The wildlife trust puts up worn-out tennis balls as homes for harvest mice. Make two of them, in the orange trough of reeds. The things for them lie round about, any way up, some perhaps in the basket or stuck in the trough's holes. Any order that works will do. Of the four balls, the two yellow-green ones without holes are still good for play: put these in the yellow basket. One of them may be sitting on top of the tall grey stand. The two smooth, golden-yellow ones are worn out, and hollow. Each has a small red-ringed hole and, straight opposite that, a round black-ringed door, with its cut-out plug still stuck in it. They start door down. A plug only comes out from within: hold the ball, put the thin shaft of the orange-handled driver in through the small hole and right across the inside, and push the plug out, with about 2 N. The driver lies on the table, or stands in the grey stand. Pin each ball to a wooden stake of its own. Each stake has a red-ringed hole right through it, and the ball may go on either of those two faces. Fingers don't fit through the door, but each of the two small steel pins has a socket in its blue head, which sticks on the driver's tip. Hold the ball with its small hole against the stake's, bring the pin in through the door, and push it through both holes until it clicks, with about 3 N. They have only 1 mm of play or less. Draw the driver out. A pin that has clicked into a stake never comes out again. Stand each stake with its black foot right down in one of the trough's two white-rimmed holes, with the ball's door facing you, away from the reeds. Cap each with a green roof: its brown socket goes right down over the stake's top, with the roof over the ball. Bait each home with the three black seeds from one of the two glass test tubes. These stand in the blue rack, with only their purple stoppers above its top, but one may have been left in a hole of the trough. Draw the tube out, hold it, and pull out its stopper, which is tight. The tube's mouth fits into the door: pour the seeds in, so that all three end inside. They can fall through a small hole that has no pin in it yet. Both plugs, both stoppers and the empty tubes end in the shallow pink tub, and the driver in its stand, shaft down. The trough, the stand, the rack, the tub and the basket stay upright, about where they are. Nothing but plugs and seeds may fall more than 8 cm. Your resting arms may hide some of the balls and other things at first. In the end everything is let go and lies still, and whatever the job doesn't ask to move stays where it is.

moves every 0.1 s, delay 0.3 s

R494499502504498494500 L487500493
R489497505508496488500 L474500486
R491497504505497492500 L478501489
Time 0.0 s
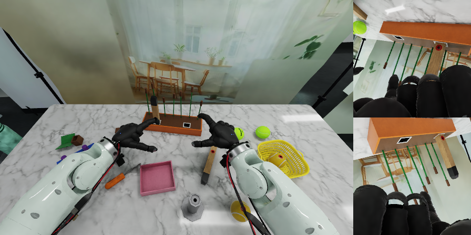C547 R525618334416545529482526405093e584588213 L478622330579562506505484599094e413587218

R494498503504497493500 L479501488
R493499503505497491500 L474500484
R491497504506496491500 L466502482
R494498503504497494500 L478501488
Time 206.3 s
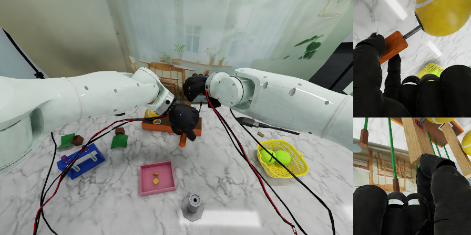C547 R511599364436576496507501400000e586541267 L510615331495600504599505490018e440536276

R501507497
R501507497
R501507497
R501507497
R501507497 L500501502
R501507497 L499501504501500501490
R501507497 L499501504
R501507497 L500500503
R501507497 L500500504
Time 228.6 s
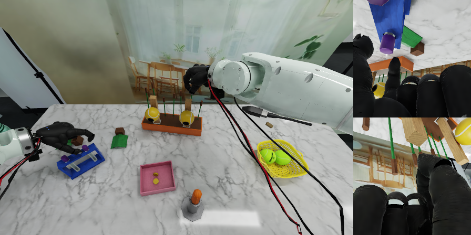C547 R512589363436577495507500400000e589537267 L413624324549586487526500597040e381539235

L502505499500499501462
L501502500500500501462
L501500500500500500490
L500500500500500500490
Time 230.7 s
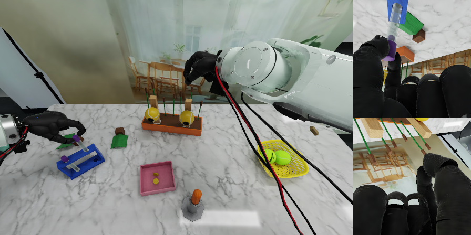C547 R508567351414551506487489401002e600538259 L414608323548587486525502597014e377532227

R491477476497506513507 L524479502509497491490
R490480475497506513505 L531485503510496487490
R490484474497507512507 L533493500506497484490
R489486471497507512506 L532497500503498482490
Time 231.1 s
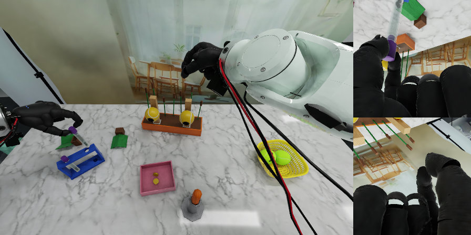C547 R505556344407535514479481404008e602543255 L418597324552585493523494597014e376530223

R488490469497506512507 L531499501499498482490
R487494467497506513505 L530499500495498483490
R487501468497506513507 L528498501492499484490
R486506467496506513506e494521489 L528498501491501484490
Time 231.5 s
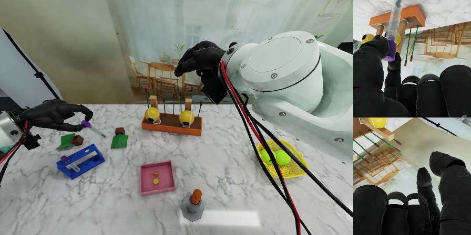C547 R501549333405519523472473408015e602551251 L431593326571570504514481597014e376531224

R487512468495507512507e495518489 L526498502489501486490e505511510
R488514469497506511505 L524499502487501488490e505511509
R487519470496505512506 L523496502486501489490
R489523473495506513505 L522497502485502490490
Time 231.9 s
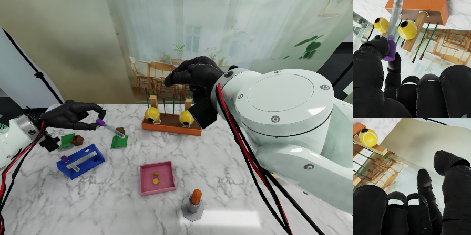C547 R497549321406502534468463413022e599561246 L442591327586551497509490599014e378534229

R490527476495506513507 L520496503484503493490
R491530479495506512506 L520495504484503495490
R493533483495507511506 L519493505484503496490
R494535487495507512500 L519494505484504497490
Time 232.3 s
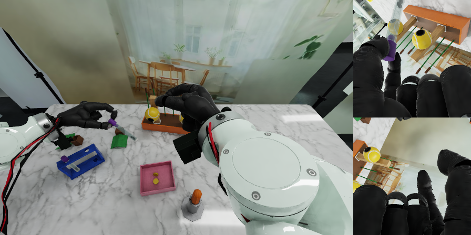C547 R493556311411487543467454418029e595571239 L451591327593535485511512599014e380537233

R496538491495506512500 L518494505484504499490
R497538494495506511500 L518494505484504501490
R498538495495507511500 L518494505484505502490
R498537496496507512500 L517493505484505503490
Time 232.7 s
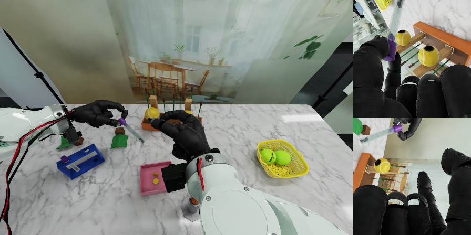C547 R491568305420474553468444424034e592579231 L459590327593524473517536592014e383537239

R498538497496507511500e484515477 L516493506484506504490
R498538498495507511500e482515477 L516493506485506505490
R499534499495507511500 L515495506487505506490
R499528500497506509500 L513496504489505505490
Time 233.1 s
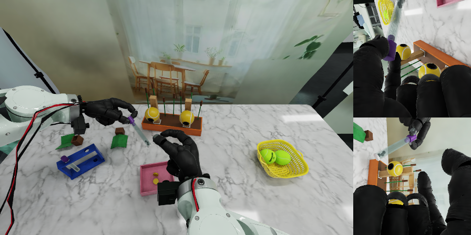C547 R491581304431463562471435429034e588584223 L466589328590519460522560577014e387536246

R499523500497505507500 L510496504491504504490
R499514499498502503500 L505497504496502503490
R497509502499502502500 L502498503
R495508505499502503500 Le500504499
